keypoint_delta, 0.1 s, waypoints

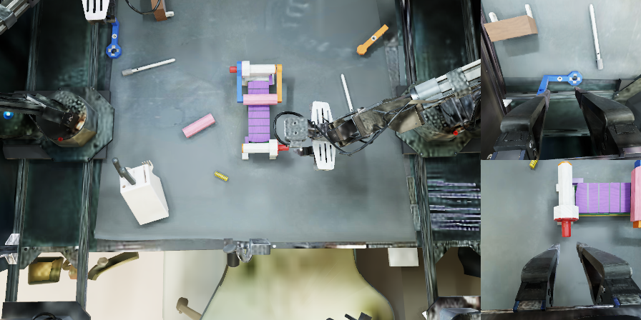R 128 944 213, -50 87 0, -3 -1 100, 23. L -323 894 537, 7 100 3, 4 3 -100, 35. Camera 1039, -1 98 18, 100 1 0

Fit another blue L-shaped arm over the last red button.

R500500501500500495499500504 L485501517495500492496501501
